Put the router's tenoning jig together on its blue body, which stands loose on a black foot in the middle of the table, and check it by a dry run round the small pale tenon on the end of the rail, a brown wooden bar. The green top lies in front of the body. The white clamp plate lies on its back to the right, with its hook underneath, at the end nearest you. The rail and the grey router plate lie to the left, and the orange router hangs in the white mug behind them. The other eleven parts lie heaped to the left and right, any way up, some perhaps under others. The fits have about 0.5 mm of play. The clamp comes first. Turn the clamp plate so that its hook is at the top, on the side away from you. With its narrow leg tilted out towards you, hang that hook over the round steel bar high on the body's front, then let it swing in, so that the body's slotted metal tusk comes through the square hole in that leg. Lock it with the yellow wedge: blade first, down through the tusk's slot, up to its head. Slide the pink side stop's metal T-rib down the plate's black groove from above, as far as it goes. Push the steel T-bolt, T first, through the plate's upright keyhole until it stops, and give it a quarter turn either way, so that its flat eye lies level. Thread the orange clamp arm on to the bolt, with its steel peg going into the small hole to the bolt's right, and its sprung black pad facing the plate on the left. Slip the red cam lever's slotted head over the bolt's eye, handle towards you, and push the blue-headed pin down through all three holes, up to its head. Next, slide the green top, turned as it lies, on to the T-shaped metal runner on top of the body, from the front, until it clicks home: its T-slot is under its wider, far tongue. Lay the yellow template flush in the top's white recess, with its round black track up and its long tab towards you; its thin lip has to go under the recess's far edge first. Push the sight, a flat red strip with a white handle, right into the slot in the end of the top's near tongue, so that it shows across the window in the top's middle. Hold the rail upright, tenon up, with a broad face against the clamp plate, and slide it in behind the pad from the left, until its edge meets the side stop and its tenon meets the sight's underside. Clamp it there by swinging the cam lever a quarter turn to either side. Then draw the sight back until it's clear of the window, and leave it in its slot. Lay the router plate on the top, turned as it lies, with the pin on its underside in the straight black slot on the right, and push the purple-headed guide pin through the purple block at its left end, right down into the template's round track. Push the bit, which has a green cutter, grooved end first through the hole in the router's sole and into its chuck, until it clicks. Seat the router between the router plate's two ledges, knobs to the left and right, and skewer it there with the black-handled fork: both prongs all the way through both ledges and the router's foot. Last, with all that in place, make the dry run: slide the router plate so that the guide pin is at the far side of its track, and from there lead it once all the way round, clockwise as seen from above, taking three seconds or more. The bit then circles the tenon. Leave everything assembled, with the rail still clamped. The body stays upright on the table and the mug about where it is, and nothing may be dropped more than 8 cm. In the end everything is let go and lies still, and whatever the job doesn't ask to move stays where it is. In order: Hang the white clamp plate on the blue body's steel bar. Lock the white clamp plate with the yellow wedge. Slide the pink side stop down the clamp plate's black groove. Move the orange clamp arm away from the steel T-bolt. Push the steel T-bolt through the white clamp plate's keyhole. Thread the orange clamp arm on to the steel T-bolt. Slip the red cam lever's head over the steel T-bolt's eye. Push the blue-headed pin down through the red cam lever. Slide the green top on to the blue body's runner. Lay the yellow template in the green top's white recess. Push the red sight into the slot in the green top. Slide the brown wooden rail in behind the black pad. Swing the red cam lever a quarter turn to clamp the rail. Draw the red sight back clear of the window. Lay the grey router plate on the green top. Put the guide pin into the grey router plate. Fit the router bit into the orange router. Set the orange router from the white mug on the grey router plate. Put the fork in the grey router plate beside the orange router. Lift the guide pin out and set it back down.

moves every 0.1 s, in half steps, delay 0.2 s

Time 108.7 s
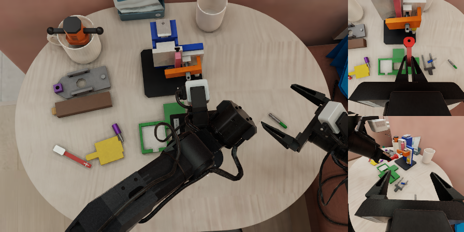C575 R556685308424520561563501578096 L512700311493574567599499511010

L496504506
L496504504
L496504504
L496504504
L494504502
L496502502
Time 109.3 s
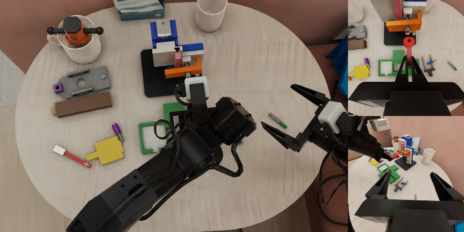C575 R556685308424520561563501578096 L512700312493574567599499511010

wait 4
L502502506498492498491
L503502510498484498491
L505502512498484498491
L507500511498492498491
L503496508
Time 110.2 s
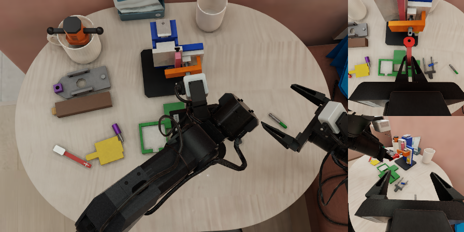C575 R556685308424520561563501578096 L512701314487575565598500519010

L501496508
L500498506
L502500506
L500502506
L499502508
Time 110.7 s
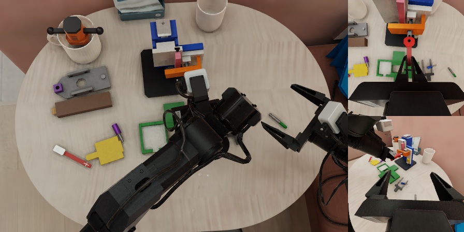C575 R556685308424520561563501578096 L512700315487575565598499521010

L499500508
L501500508
L501500510
L501500512
L499500512
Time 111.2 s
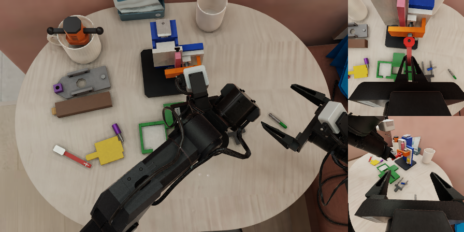C575 R556685308424520561563501578096 L512700317486575565598500521010

L502500506
hold
hold
hold
hold
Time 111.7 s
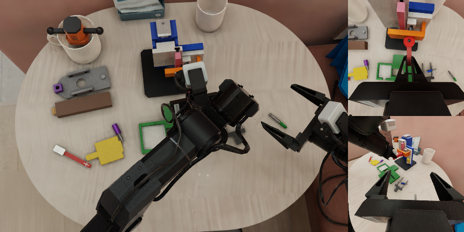C575 R556685308424520561563501578096 L511700319486575565598500521010

L502500500500502500490
L500498498502502502490
hold
L502500496504500500490
L500502498
hold
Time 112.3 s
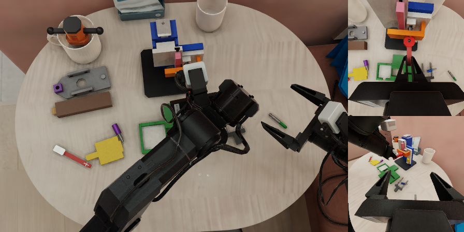C575 R556685308424520561563501578096 L511700319487574566598499521010

hold
hold
hold
hold
hold
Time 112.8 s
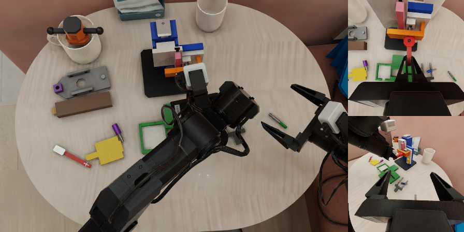C575 R556685308424520561563501578096 L512701319487574566598499521010

L500500500500500502515
L500500500500500500515
L500498500500500500511
hold
hold
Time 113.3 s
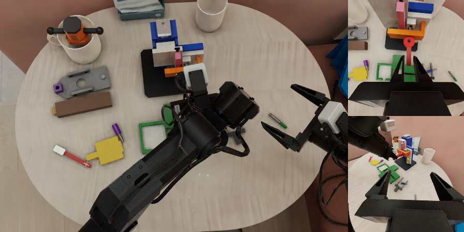C575 R556685308424520561563501578096 L511701319486574566598500521024

hold
hold
L500496494
L503490488
L503484484498502502500
